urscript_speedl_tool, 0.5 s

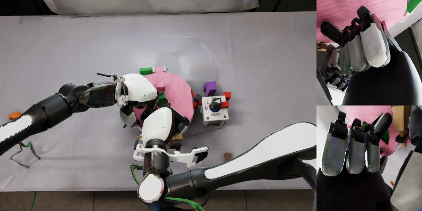R 22 773 180, 14 98 10, 10 8 -99, 25, tips 32 95 73, 37 47 77, 25 72 2, 41 69 -11, 56 66 -23. L -76 775 227, 36 69 -63, 69 26 67, 9, tips 29 -91 71, 31 -60 76, 11 -76 7, 25 -76 -5, 41 -76 -18. Camera 856, -3 94 33, 100 3 0

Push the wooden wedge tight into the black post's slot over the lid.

speedl(in_tool([0.009, -0.002, -0.057, -0.01, 0.01, -0.04]), a=5) # right
rq_move(168) # right
set_thumb([0.000, 0.000, 0.000]) # right
set_index([0.000, 0.000, 0.000]) # right
set_middle([0.000, 0.000, 0.000]) # right
set_ring([0.000, 0.000, 0.000]) # right
set_little([0.000, 0.000, 0.000]) # right
speedl(in_tool([0.000, 0.000, 0.000, 0.00, 0.00, 0.00]), a=5) # left
rq_move(236) # left
set_thumb([0.000, 0.000, 0.000]) # left
set_index([0.000, 0.000, 0.000]) # left
set_middle([0.000, 0.000, 0.000]) # left
set_ring([0.000, 0.000, 0.000]) # left
set_little([0.000, 0.000, 0.000]) # left
